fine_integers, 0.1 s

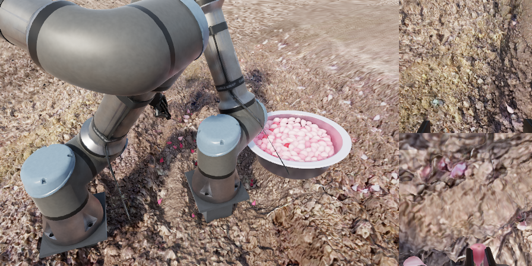R 504 -164 71, 5 -43 -90, 90 -37 23, 14. L 372 265 532, 47 -1 -88, 0 -100 1, 88. Camera -505 9 753, 75 -25 -61, -31 -95 0
50377,-16395,7096,22958,14599,-2678,1362,37190,26458,53211,30365,2,7665,8758

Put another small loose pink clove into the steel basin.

47330,-20236,12874,24413,14547,-2367,8,37190,26458,53213,30365,2,7665,8760
